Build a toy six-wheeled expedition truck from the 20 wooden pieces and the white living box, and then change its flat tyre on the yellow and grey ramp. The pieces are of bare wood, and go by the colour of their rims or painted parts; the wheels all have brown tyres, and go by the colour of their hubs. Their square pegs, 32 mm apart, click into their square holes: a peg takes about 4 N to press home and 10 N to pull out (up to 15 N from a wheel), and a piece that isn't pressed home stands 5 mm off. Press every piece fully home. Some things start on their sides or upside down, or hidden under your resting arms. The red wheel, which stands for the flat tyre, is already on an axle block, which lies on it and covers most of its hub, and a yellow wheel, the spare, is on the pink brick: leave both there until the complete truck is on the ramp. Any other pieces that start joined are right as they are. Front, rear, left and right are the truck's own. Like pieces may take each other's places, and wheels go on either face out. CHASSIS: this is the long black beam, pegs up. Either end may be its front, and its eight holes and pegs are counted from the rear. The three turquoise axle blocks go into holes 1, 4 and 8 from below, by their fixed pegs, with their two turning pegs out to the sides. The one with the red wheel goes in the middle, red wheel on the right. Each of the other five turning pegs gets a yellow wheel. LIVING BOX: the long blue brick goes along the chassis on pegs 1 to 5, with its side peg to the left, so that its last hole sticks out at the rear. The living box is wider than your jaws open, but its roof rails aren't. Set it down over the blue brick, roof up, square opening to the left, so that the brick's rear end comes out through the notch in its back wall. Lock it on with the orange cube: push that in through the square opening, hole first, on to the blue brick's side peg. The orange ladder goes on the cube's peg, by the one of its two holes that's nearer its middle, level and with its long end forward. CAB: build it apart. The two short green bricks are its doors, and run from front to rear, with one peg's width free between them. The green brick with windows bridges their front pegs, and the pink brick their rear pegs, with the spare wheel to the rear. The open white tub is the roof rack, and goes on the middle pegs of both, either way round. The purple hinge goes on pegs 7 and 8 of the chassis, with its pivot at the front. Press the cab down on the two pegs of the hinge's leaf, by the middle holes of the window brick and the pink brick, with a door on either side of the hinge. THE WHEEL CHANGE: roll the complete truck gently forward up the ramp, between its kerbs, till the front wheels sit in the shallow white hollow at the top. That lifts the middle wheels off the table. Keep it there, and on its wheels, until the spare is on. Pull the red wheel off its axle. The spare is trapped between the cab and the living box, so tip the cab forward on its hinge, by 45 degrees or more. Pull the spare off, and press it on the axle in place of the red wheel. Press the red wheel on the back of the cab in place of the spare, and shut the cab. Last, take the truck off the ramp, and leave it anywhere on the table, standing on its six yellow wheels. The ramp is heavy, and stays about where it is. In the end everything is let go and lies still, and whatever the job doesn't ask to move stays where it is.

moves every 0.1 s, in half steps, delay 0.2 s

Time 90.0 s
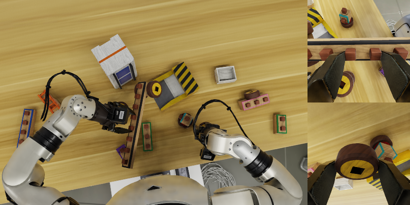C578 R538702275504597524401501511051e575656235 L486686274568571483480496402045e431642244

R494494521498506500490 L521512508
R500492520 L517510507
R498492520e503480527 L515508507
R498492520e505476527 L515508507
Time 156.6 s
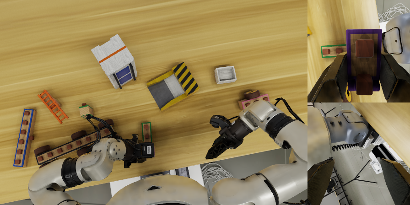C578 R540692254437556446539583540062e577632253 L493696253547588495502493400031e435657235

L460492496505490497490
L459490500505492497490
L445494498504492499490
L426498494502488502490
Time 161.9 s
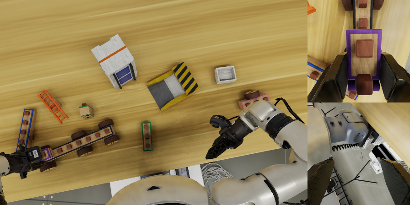C578 R540692254437556446539583540062e577632253 L416703251535593513538499407031e423643210

L500506498
hold
hold
hold
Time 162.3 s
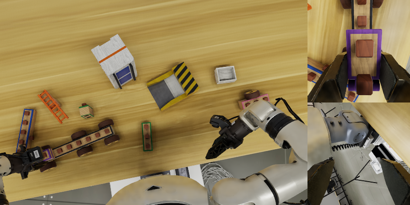C578 R540692254437556446539583540062e577632253 L416704250535593513537499407031e423644210

L502504500498500502490
L502504500
L500506500
L502506502
L500508500
L500510498
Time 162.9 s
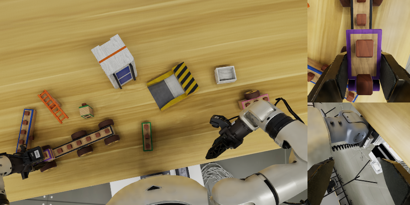C578 R540692254437556446539583540062e577632253 L416705251535593513537499407031e423644211

L500510498
L500510498
L500506498
L500506498
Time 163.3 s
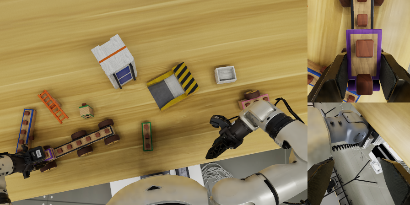C578 R540692254437556446539583540062e577632253 L416706251535593513537499407031e423645211

L500506498
L500506498
L500504498
L500504498
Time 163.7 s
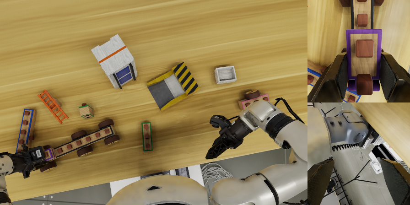C578 R540692254437556446539583540062e577632253 L416706251535593513537499407031e423645211

L500504498
L500504498
L500504498
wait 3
L501512494
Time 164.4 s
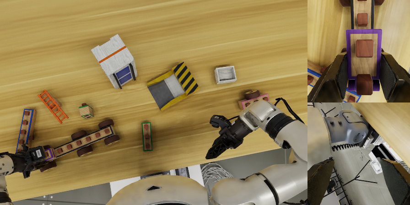C578 R540692254437556446539583540062e577632253 L416706251535593513537499407031e423646212

L502522490496500497490
L505528485494500497490
L506530481492500498490
L508530481492498498490
L506530479492496498490
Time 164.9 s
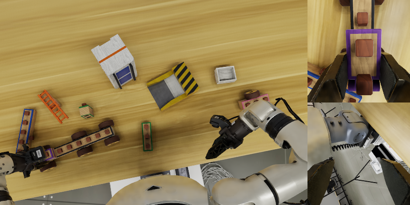C578 R540692254437556446539583540062e577632253 L416707251536592512535499406032e424647213

L506530481492496500490
L503512494498496502490
L499498504502496502490
hold
